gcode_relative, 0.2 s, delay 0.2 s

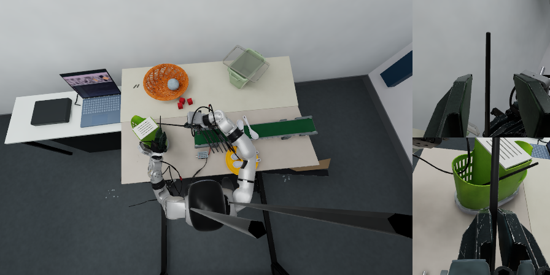R 353 66 254, 7 87 -50, 99 0 12, 6. L 317 169 302, 67 -39 63, -73 -50 47, 35. Camera 53 -4 987, 30 -2 -95, -12 -99 -1

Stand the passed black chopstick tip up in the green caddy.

T1 G91 G1 X1.0 Y-0.3 Z0.2 A0.0 B0.0 C-0.4 S0.0
T2 G91 G1 X9.6 Y-7.5 Z5.1 A0.0 B-0.1 C-0.2 S34.9
